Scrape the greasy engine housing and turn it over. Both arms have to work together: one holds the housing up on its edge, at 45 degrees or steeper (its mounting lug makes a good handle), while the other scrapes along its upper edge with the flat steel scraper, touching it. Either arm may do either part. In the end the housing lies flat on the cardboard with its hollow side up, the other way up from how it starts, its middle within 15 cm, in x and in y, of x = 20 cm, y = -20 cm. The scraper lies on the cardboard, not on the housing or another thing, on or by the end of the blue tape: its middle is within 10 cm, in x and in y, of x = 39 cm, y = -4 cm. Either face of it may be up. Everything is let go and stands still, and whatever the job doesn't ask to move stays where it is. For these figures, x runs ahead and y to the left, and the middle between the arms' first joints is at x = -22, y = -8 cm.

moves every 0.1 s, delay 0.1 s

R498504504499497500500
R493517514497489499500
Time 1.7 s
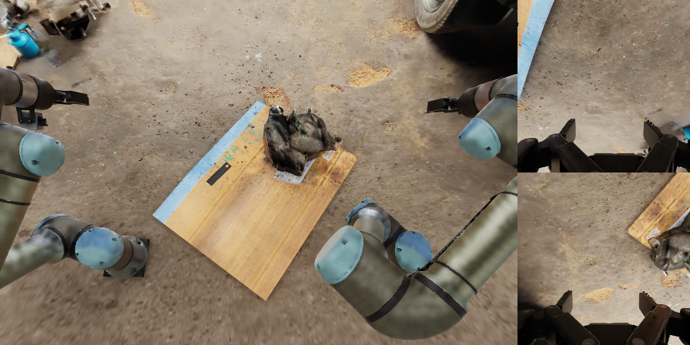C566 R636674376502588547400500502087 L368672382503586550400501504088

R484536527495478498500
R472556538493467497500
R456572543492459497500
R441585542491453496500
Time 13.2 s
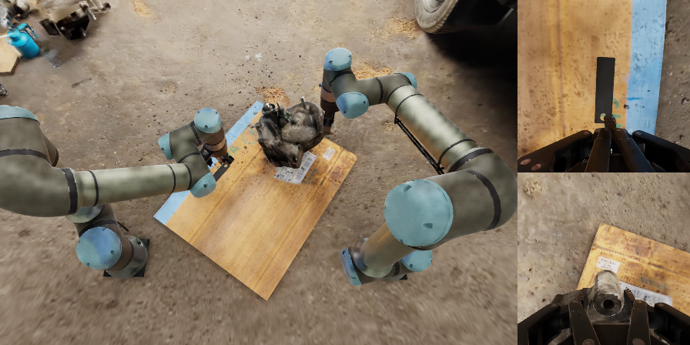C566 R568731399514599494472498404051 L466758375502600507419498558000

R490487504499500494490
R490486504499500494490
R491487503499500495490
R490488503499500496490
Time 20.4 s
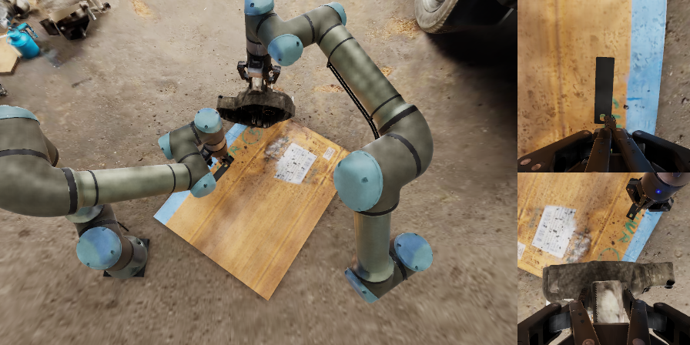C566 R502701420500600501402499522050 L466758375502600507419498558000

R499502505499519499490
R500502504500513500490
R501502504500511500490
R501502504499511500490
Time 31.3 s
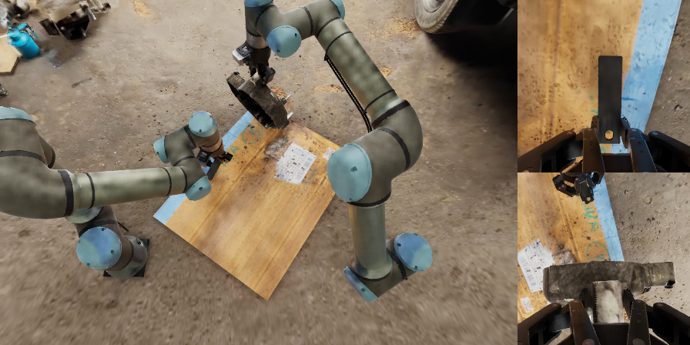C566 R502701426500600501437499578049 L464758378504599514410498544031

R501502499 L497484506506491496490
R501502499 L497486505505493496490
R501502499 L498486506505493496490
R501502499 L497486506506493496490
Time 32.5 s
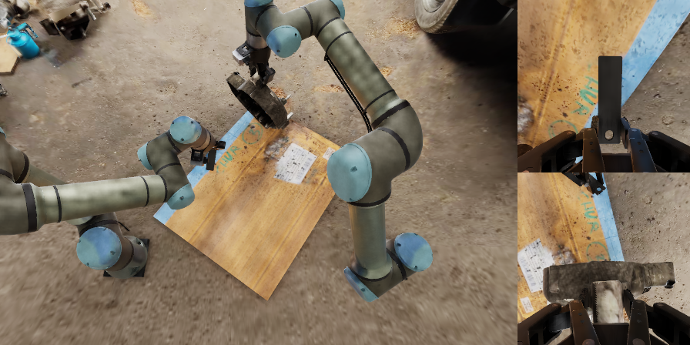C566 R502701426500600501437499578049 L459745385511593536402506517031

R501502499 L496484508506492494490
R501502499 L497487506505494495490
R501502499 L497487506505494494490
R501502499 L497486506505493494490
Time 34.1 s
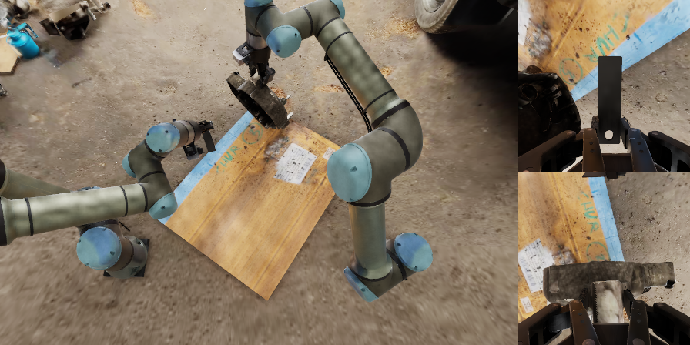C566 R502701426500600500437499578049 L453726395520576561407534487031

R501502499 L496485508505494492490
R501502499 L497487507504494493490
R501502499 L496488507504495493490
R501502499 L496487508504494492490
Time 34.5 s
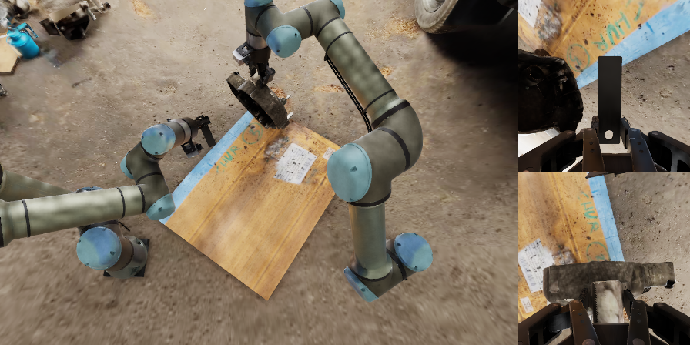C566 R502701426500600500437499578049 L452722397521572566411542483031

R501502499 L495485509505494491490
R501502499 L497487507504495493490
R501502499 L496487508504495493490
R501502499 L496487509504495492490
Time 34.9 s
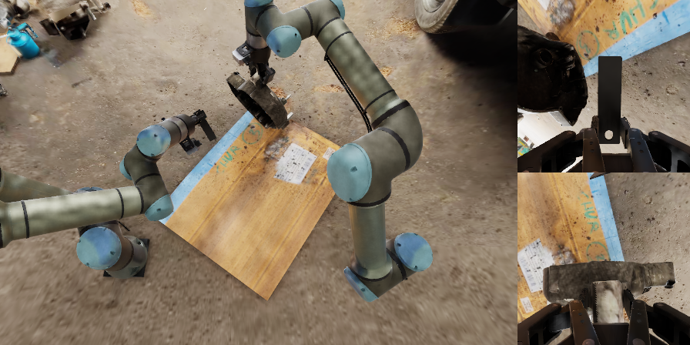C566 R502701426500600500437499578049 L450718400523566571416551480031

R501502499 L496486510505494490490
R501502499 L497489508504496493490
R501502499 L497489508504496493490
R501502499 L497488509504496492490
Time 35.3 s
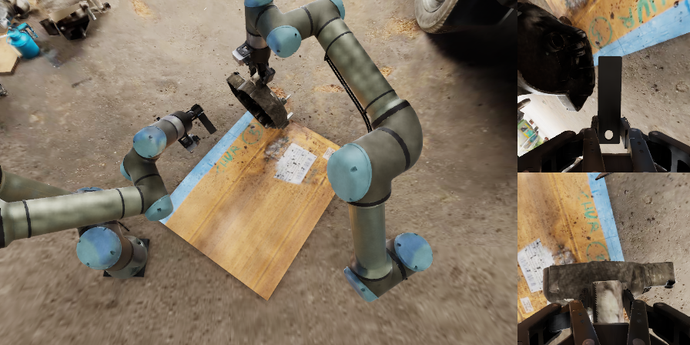C566 R502701426500600500437499578049 L449714403525560576423560478031

R501502499 L496486510505495490490
R501502499 L497489509504495492490
R501502499 L497489509503496492490
R501502499 L498489510503496492490
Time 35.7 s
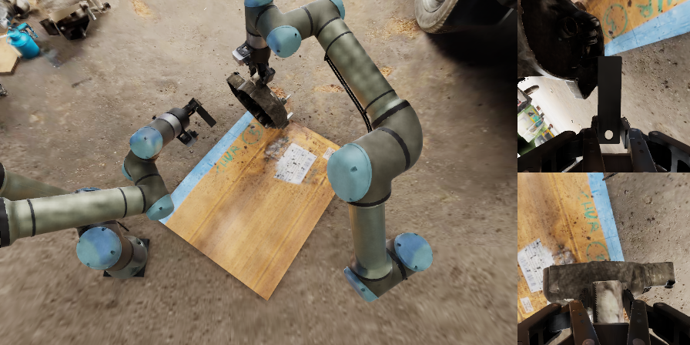C566 R502701426500600500437499578049 L447709407526553580432569476031

R501502499 L498486512504496490490
R501502499 L500489510504496492490
R501502499 L500489511504496491490
R501502499 L502490512504496491490
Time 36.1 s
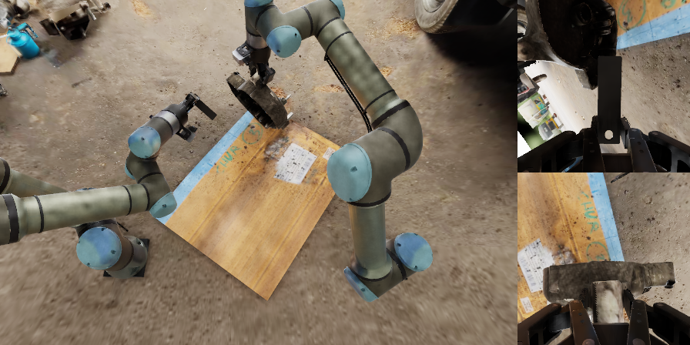C566 R502701426500600500437499578049 L447706410527547584440576477031

R501502499 L502489515505496489490
R501502499 L502491512504497492490
R501502499 L503493512504497491490
R501502499 L506495513504497491490
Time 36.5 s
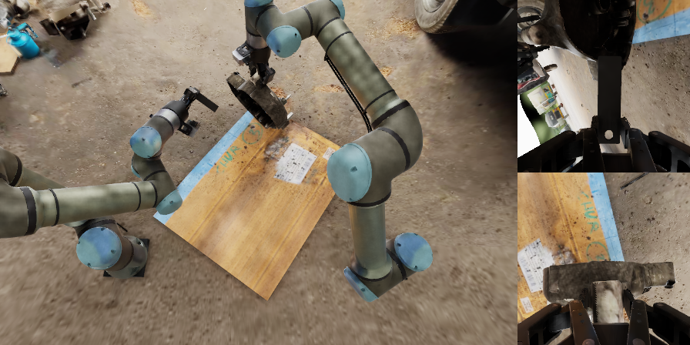C566 R502701426500600500437499578049 L447703415529540587450584478031

R501502499 L508497515504497489490
R501502499 L507497513503498492490
R501502499 L507499510503498492490
R501502499 L507500509503498493490
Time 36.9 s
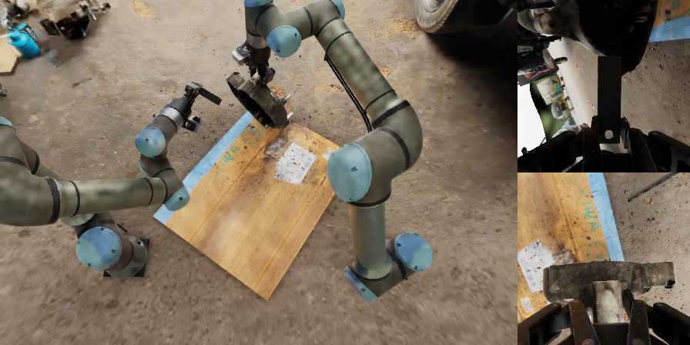C566 R502701426500600500437499578049 L450703420530533590461590480031

R501502499 L508501508503498492490
R501502499 L508500507503499493490
R501502499 L507500507503499493490
R501502499 L505500506502499495490
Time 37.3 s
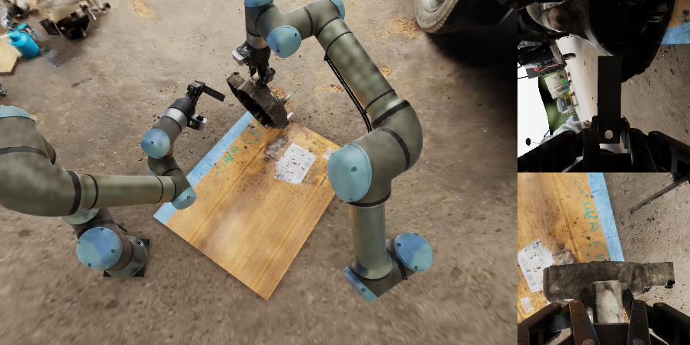C566 R502701426500600500437499578049 L452704422531527591469593483031

R501502499 L505500505502498494490
R501502499 L505500504502498494490
R501502499 L505500504503499493490
R501502499 L505500504503499494490
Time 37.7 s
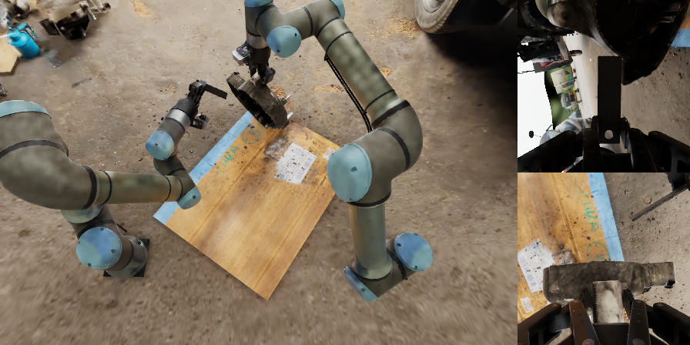C566 R502701426500600500437499578049 L454704424530523593476596485031

R501502499 L504500503502499494490
R501502499 L504500503502499494490
R501502499 L503499502502500495490
R501502499 L504500502
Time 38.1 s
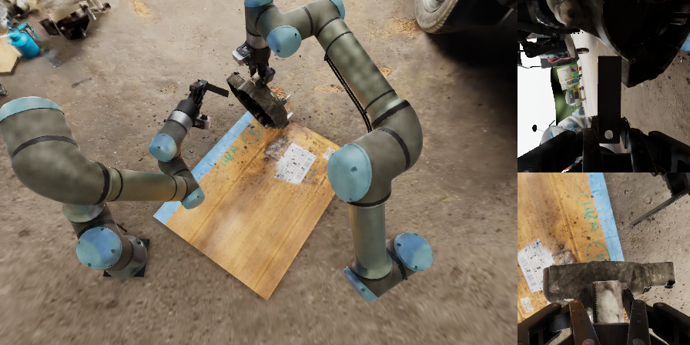C566 R502701426500600500437499578049 L455705425531519593482597487031

R501502499 L503499502
R501502499 L503500502
R501502499 L503499502
R501502499 L503500502
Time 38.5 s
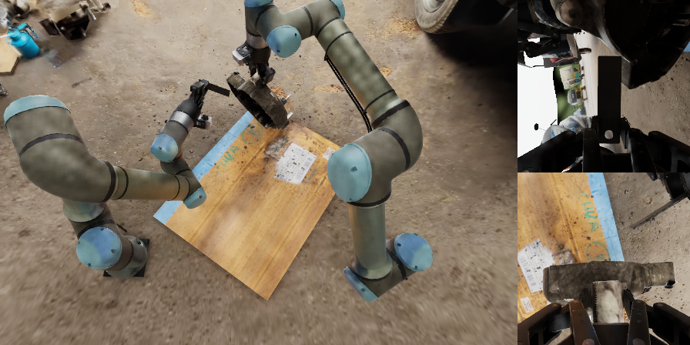C566 R502701426500600500437499578049 L455705426531518593483598487031

R501502499 L503499502
R501502499 L503500502
R501502499 L503499502
R501502499 L503499502
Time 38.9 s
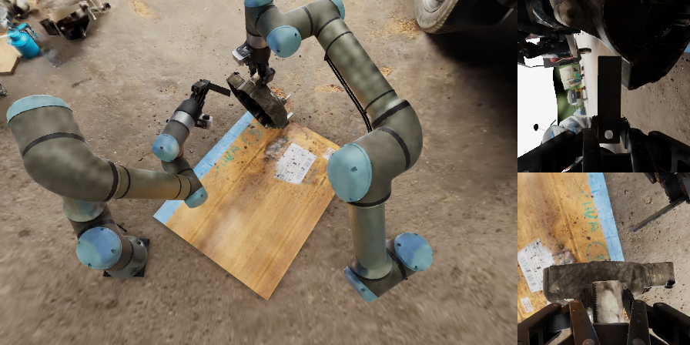C566 R502701426499600500437499578049 L456706426531518593483598487031

R501502499 L503499501
R501502499 L503499501
R501502499 L503500502
R501502499 L503499502
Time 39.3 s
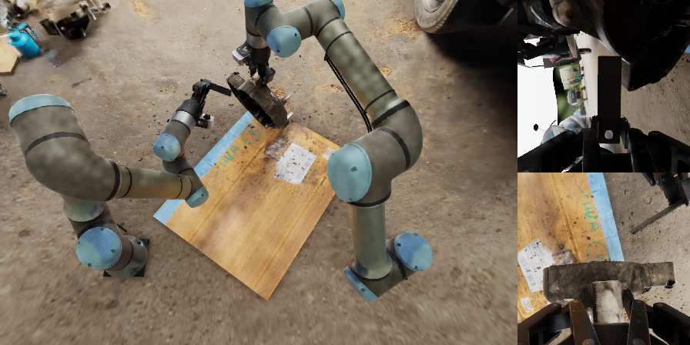C566 R502701426499600500437499578049 L457706427531518593483598487031

R501502499 L502499501
R501502499 L501498500
R501502499
R501502499
R501502499
R501502499
R501502499
R501502499
R501502499
R501502499
R501502499
R501502499
R501502499
R500501500 L505502500500498499490
L511505500500496499490
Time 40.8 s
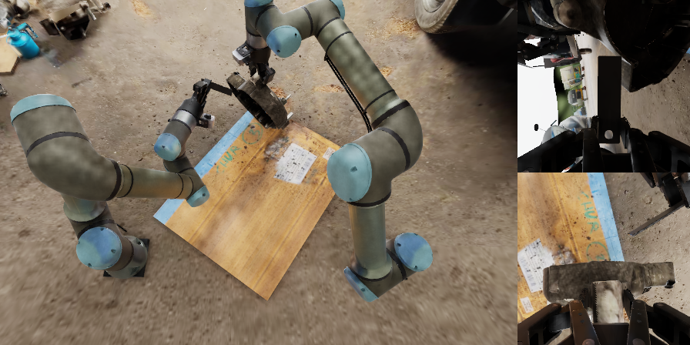C566 R502701426500600500437499578049 L458706427531517594484598488031

R500500501 L515508501501495498490
L511507501501496499490
L510506505
L510505508
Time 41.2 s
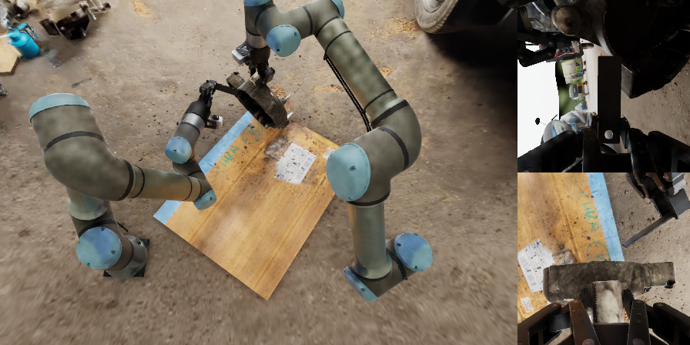C566 R502701426500600500437500578049 L462707427527515595486598488031

L511505511
L508504509
L507504507
L505504505
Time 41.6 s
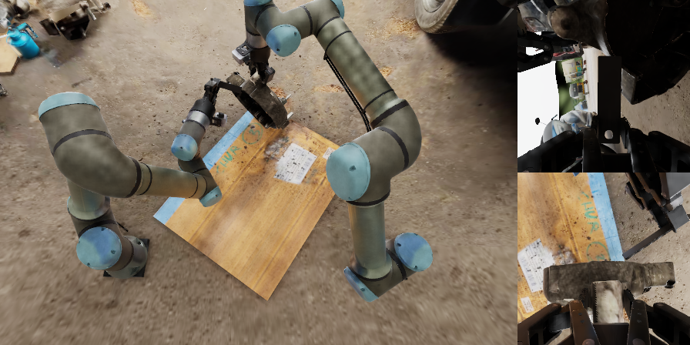C566 R502701426500600500437500578049 L465708430526515595486598488031

L504503504
L505500498
L507498492
L510496488
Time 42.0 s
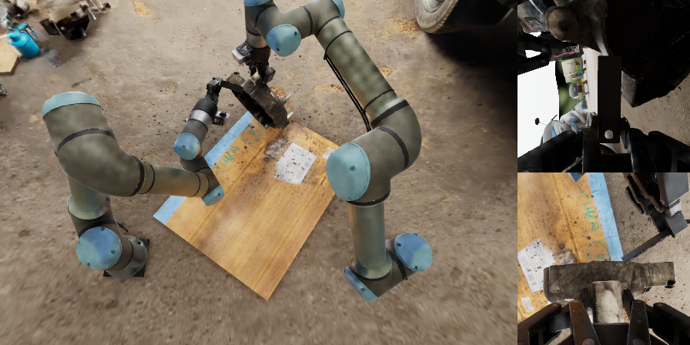C566 R502701426500600500437500578049 L467708431526515595486598488031

L506497491
L507498491
L507499490
L510498488
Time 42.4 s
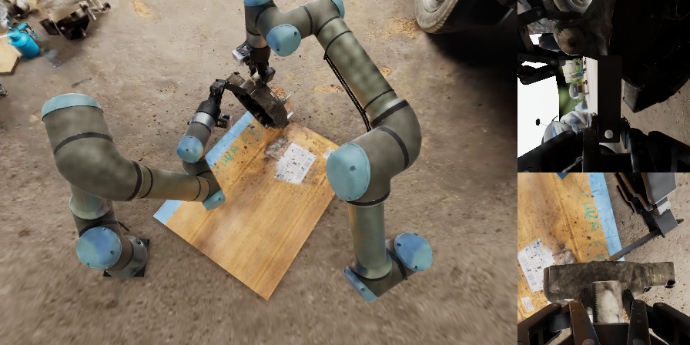C566 R502701426500600500437500578049 L471707426526515595486598488031

L506499492
L506500492
L507501490
L511500487
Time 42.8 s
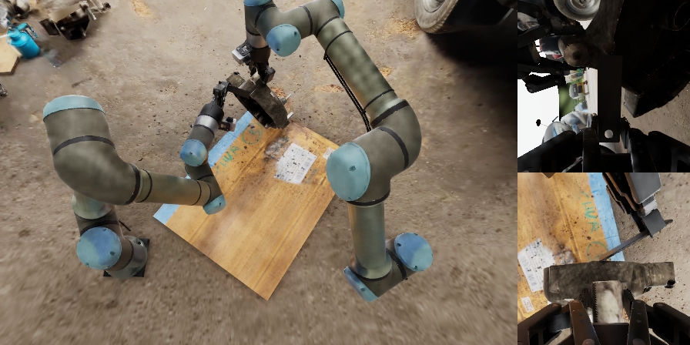C566 R502701426500600500437500578049 L474706423527515595486598488031

L507500492
L507501493
L507502492
L511503488
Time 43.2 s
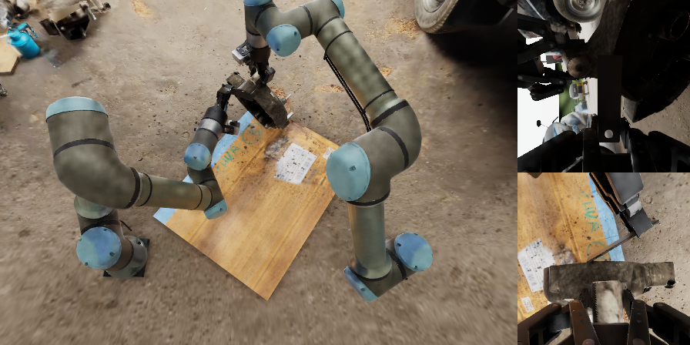C566 R502701426500600500437500578049 L477706420527515595486598488031

L507503492
L507504493
L508505493
L512506490
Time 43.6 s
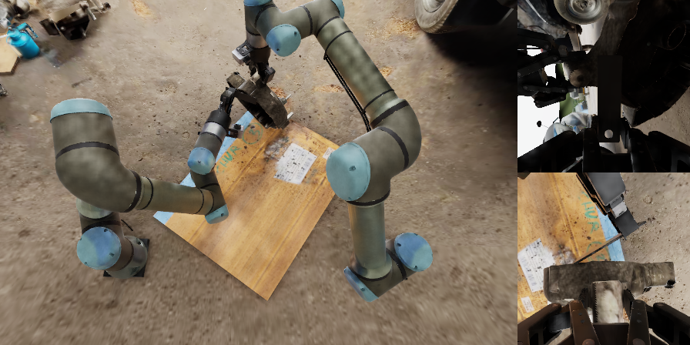C566 R502701426500600500437500578049 L480706417527515595486598488031

L508505493
L508506493
L509507493
L512508490
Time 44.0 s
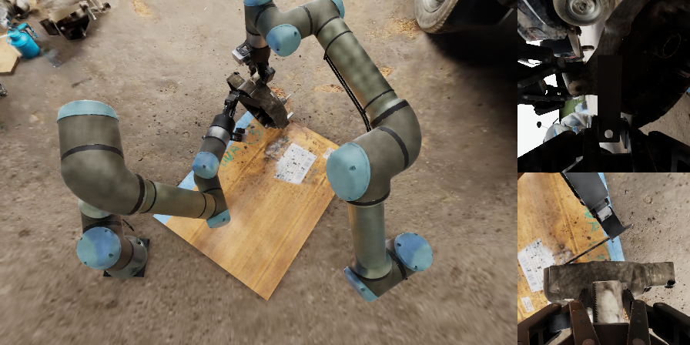C566 R502701426500600500437500578049 L484708413527515595486598488031

L508506493
L500502500
L493498507
L489496511
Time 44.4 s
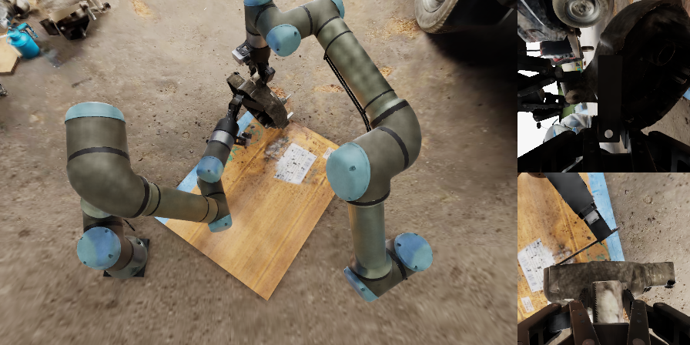C566 R502701426500600500437500578049 L485709412526515595486598488031

L491496508
L491497509
L490497510
L487498512
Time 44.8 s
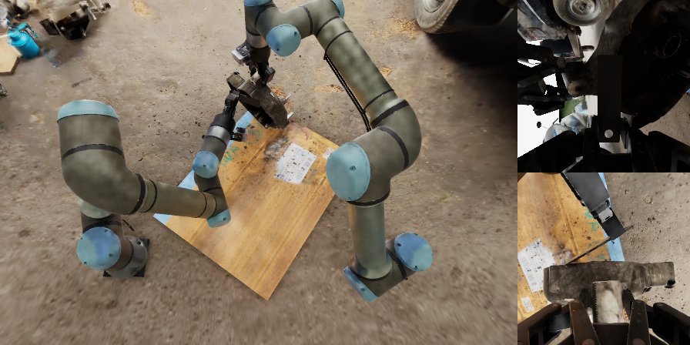C566 R502701426500600500437500578049 L482707416526516595486598488031

L491498508
L492499508
L491500510
L488500513
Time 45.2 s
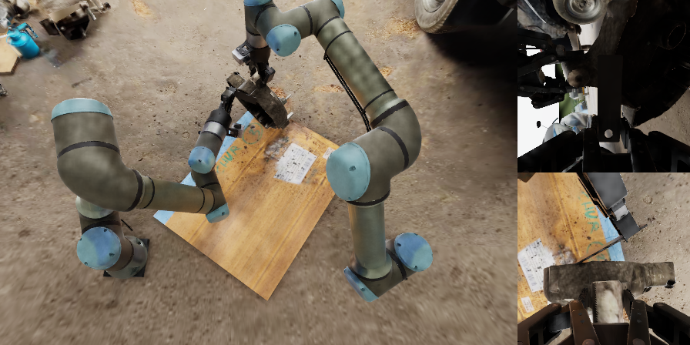C566 R502701426500600500437500578049 L479706419526516595486598488031

L492499509
L492500508
L492501510
L489502513
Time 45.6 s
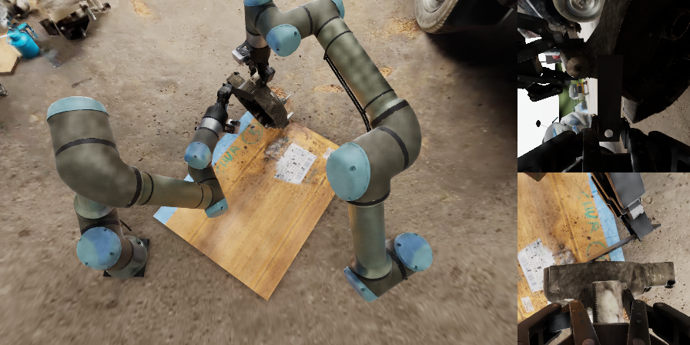C566 R502701426500600500437500578049 L476706422526515595486598488031

L493502509
L493504509
L492505510
L489506513
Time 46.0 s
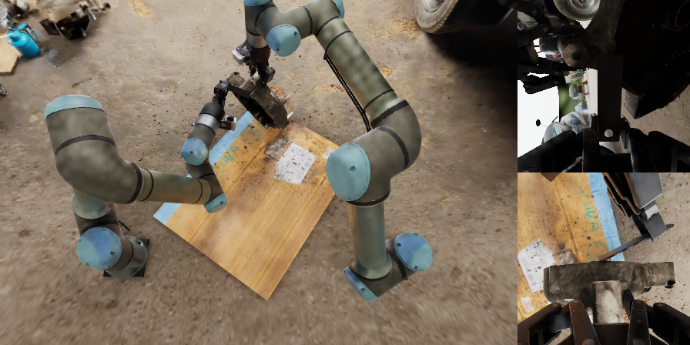C566 R502701426500600500437500578049 L473707427526515595486598488031

L493504509
L493505510
L493506511
L491508513
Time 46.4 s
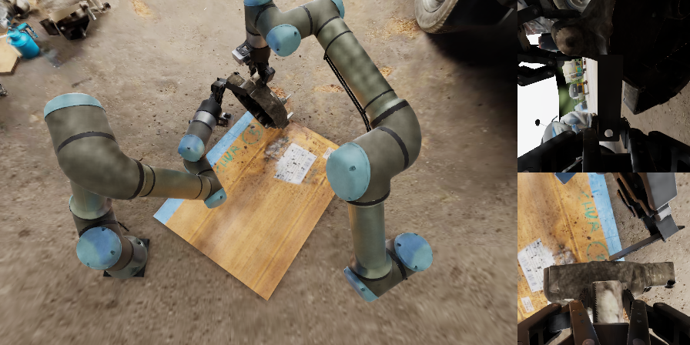C566 R502701426500600500437500578049 L470708430526515595486598488031

L493506510
L500502501
L506498493
L510496488
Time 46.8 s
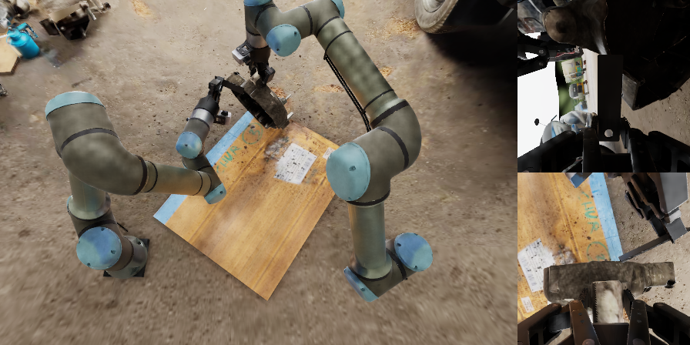C566 R502701426500600500437500578049 L470708432526515595486598488031

L506497491
L506498491
L507498490
L510498487
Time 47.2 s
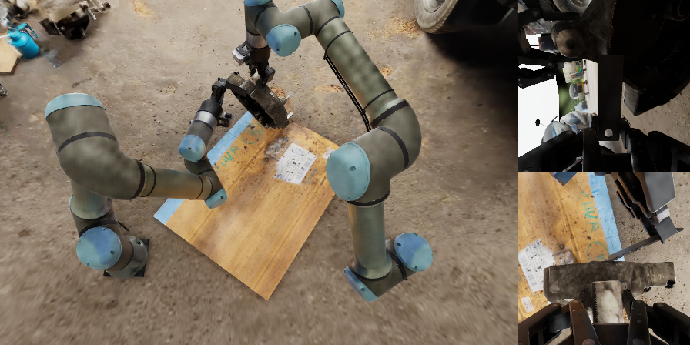C566 R502701426500600500437500578049 L472707428526515595486598488031

L506499492
L506500492
L507500491
L511500488
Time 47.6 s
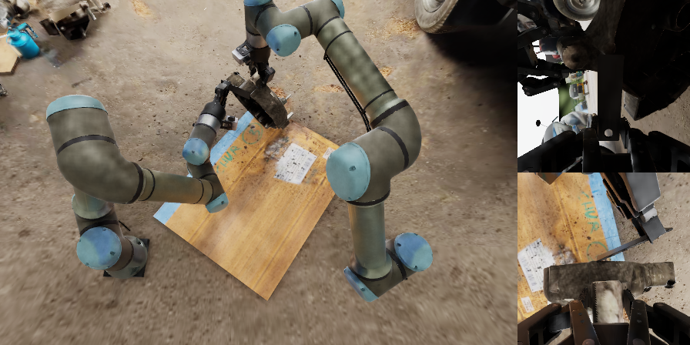C566 R502701426500600500437500578049 L475706424527515595486598488031

L507501492
L506502492
L507502491
L511503488
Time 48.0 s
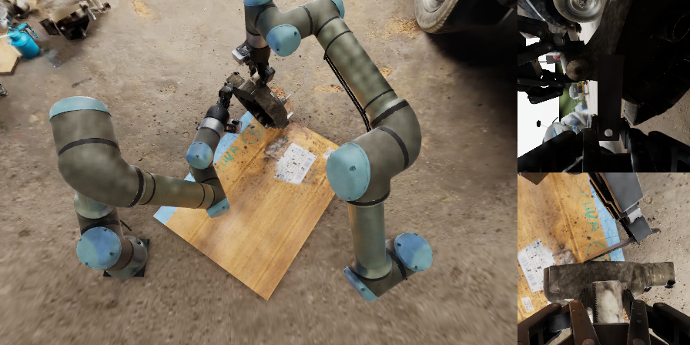C566 R502701426500600500437500578049 L478706422526515595486598488031

L507502493
L507503493
L508505493
L511506490
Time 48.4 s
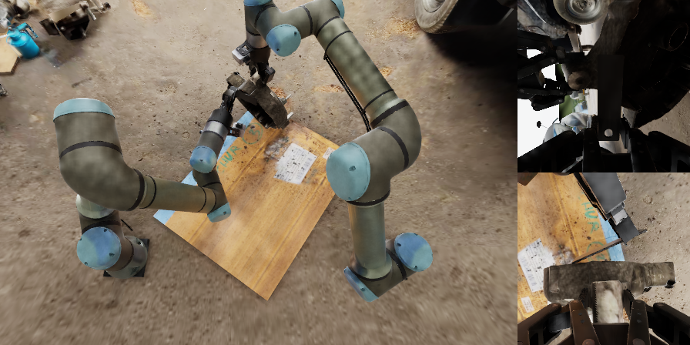C566 R502701426500600500437500578049 L482707418527515595486598488031

L508505493
L507505494
L507505495
L508506494
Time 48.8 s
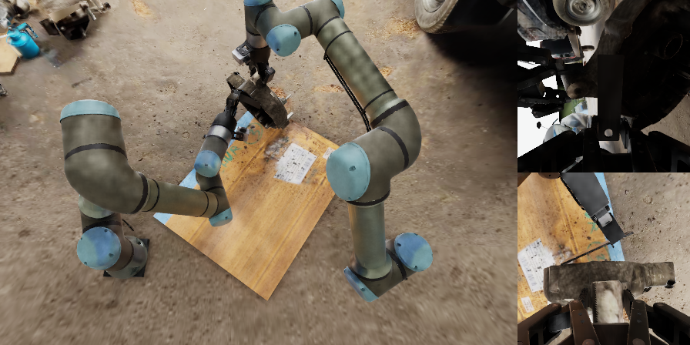C566 R502701426500600500437500578049 L484708415527515595486598488031

L507505495
L506505495
L505505496
L501503496
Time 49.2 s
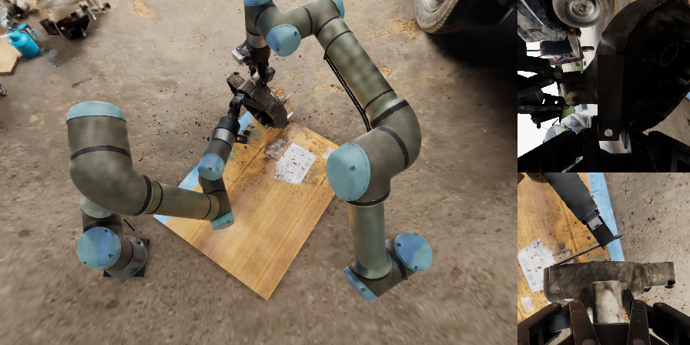C566 R502701426500600500437500578049 L487709413527515595486598488031

L498502496
L496501496
L496500497
L496500497
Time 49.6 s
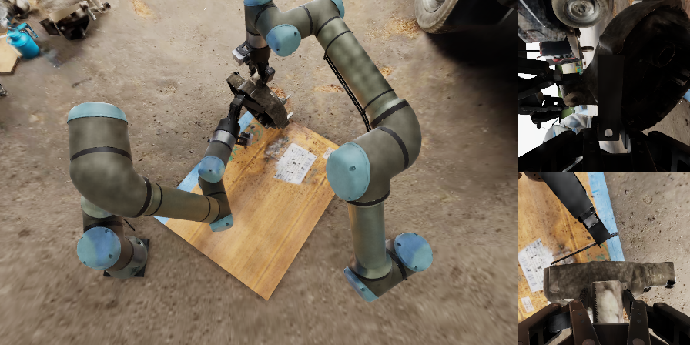C566 R502701426500600500437500578049 L486709412526515595486598488031

L496500497
L496501497
L496500498
L496500498
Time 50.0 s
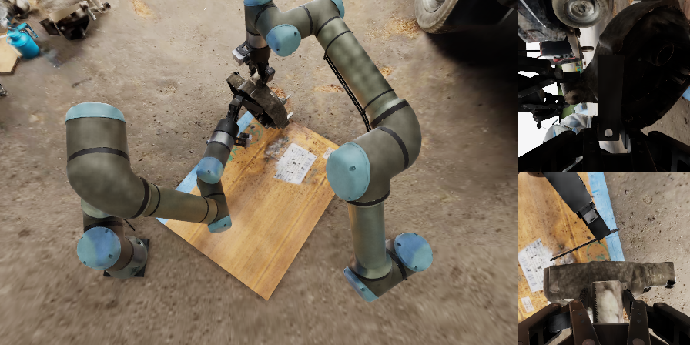C566 R502701426500600500437500578049 L485709411526515595486598488031

L497500498
L497500498
L497500498
L497500498
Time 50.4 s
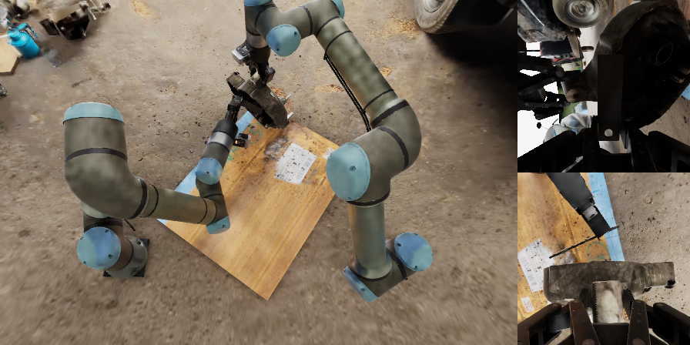C566 R502701426500600500437500578049 L485709410526515595486598488031

L497501498
L497501498
L496501498
L497500498
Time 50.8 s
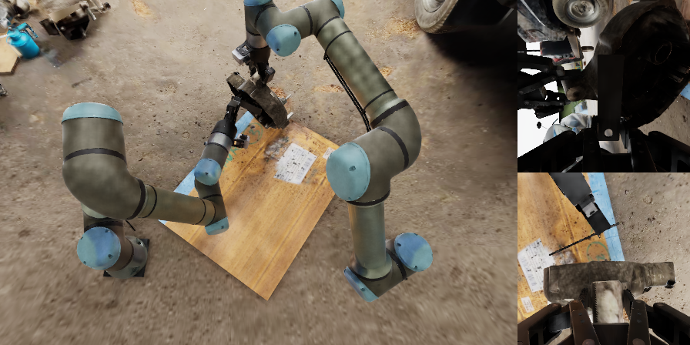C566 R502701426500600500437500578049 L484709410526515595486598488031

L497500499
L498500499
L498501500
hold
